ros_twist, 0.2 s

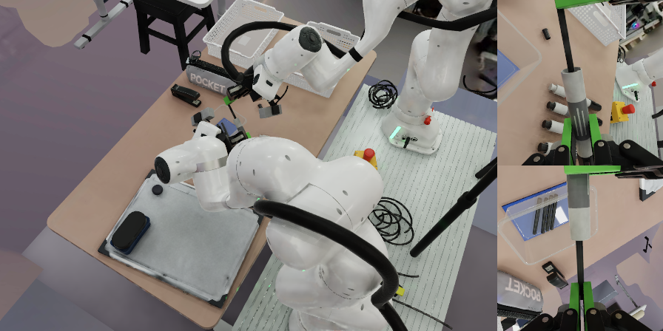R 503 13 197, 59 21 -78, 26 86 43, 6. L 414 79 134, -20 -84 -51, -61 -30 73, 19. Camera 50 710 1151, 26 -46 -85, -87 -49 0

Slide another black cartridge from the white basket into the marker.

right_twist: {linear: {x: -0.076, y: 0.047, z: -0.048}, angular: {x: 0.00, y: 0.00, z: 0.00}}
right_gripper: {position: 0.000}
left_twist: {linear: {x: 0.000, y: 0.000, z: 0.000}, angular: {x: 0.00, y: 0.00, z: 0.00}}
left_gripper: {position: 0.000}
